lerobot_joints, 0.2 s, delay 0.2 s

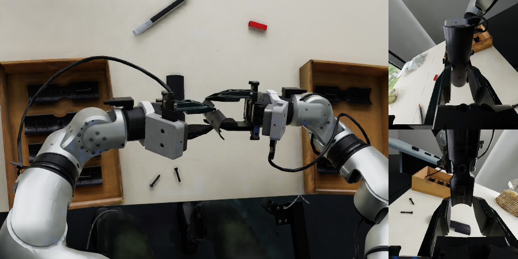R joints -60 -35 80 42 57 -51 49, 290 33 115, 0 100 -2, 91 1 42, 32. L joints -73 72 -98 10 -57 -58 -32, 270 50 156, 10 -98 -16, -88 -2 -47, 24. Camera 161 223 847, 13 -21 -97, -2 -98 21
{"right_j1.pos": -60.3, "right_j2.pos": -34.6, "right_j3.pos": 80.4, "right_j4.pos": 41.5, "right_j5.pos": 57.4, "right_j6.pos": -51.2, "right_j7.pos": 49.1, "right_grip.pos": 39, "left_j1.pos": -72.5, "left_j2.pos": 71.9, "left_j3.pos": -98.4, "left_j4.pos": 9.5, "left_j5.pos": -56.5, "left_j6.pos": -57.8, "left_j7.pos": -32.3, "left_grip.pos": 29}

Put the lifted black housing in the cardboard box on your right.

{"right_j1.pos": -62.5, "right_j2.pos": -44.4, "right_j3.pos": 83.0, "right_j4.pos": 30.6, "right_j5.pos": 55.2, "right_j6.pos": -45.0, "right_j7.pos": 45.5, "right_grip.pos": 26, "left_j1.pos": -72.9, "left_j2.pos": 72.0, "left_j3.pos": -98.7, "left_j4.pos": 14.6, "left_j5.pos": -60.3, "left_j6.pos": -60.3, "left_j7.pos": -43.1, "left_grip.pos": 44}
